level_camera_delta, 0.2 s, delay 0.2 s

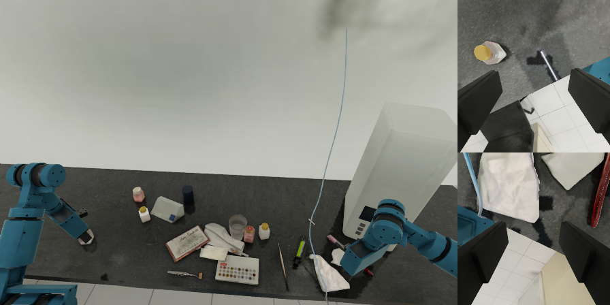R 416 719 378, 1 100 0, 90 -1 43, 50. L -495 639 461, 3 99 16, 85 5 -52, 64. Base. Camera 802, 0 55 83, 100 -1 0

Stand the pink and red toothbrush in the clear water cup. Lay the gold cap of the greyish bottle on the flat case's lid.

R500500500500500500499 L500500500 B518491504
